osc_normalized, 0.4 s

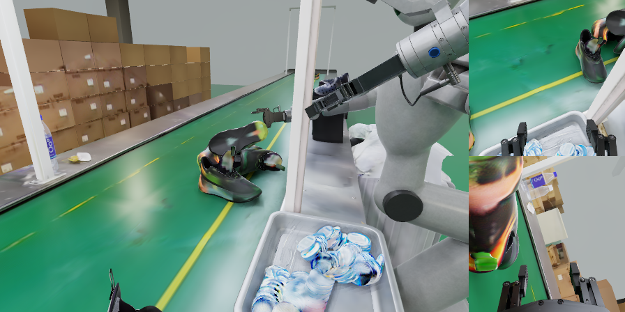R 546 -258 189, 85 52 -4, 20 -24 95, 50. L 255 425 377, 76 -31 -57, -37 -93 0, 70. Camera 249 939 463, 30 -89 -34, -95 -32 0

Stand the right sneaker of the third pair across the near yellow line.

[0.001, 0.081, -0.156, 0.067, -0.220, 0.499, -0.41, 0.000, 0.000, 0.000, 0.000, 0.000, 0.000, -1.00]
